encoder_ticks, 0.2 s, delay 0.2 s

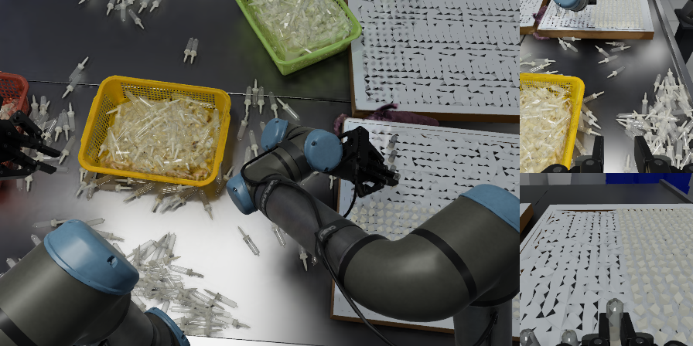R joints -50 -119 -97 -103 49 150, 533 -258 110, -3 -88 -48, -100 3 0, 12. L joints -38 -95 -90 -123 63 150, 420 422 319, 0 -72 -69, -100 0 1, 29. Camera -24 -5 1273, 43 3 -90, 8 -100 0
1476,696,943,877,2603,3759,12,1610,973,1029,645,2769,3756,29

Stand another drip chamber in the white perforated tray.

1476,688,940,889,2602,3759,0,1610,973,1029,645,2769,3756,30
